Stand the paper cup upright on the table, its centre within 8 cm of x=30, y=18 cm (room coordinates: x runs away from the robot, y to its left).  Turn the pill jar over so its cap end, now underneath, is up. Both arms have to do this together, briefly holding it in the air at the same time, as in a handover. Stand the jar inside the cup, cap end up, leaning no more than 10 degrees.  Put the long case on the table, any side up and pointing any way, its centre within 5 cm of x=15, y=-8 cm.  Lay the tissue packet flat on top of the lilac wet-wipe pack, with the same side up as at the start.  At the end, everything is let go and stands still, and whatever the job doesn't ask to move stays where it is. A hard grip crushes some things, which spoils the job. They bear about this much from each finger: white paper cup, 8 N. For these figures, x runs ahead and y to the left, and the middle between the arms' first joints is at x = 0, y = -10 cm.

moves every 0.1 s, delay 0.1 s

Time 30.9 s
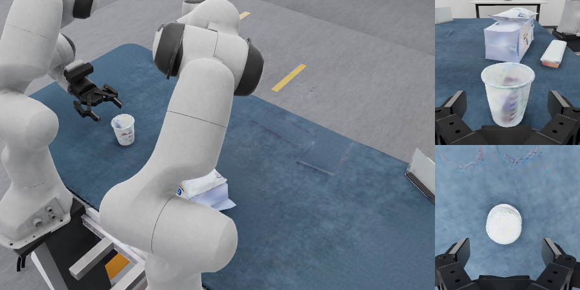C543 R486715540499600500549501413075e498610429 L414717518574527438436499423085e400603499

hold
hold
hold
hold
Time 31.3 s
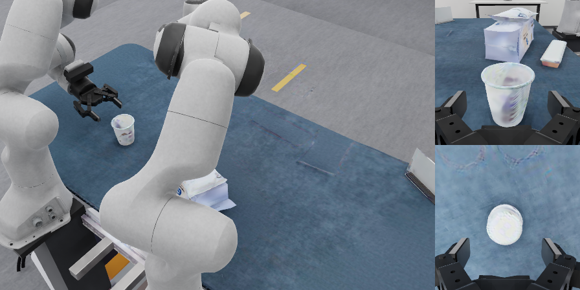C543 R486715540499600501549501413075e498610429 L414717518574527438436499423085e400603499

R501511502
R503522504
R503531504
R502531503
R500522502500500499460
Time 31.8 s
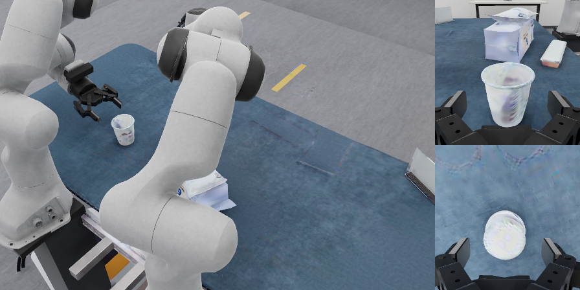C543 R487725541498600500549501413075e499615431 L414717518574527438436499423085e400603499

R500516502500500499460
R500507502500500499460
R501502501500500500460
R501499501500500500460
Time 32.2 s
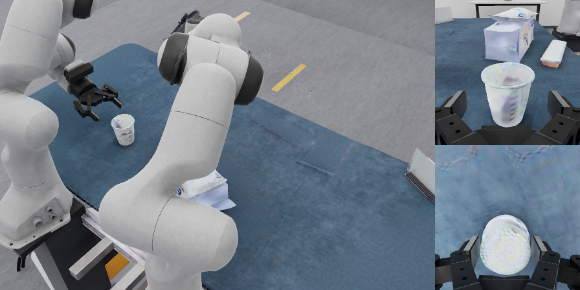C543 R487731541499600500550501413051e498618433 L414717518574527438436499423085e400603499

R501500500500500500460
R500500500500500500460
R500500500500500500460
R500485499
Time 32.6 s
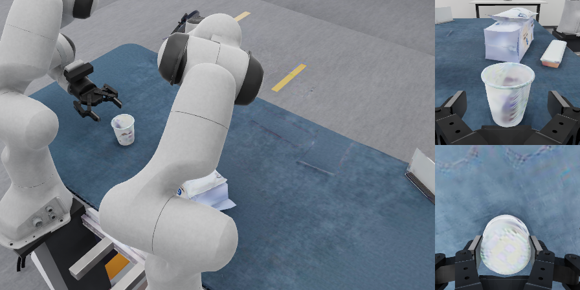C543 R487731541499600500550501413047e499617433 L414717518574527438436499423085e400603499

R499470498
R497467491496504510490
R496476485493507520490
R500486483492508526490
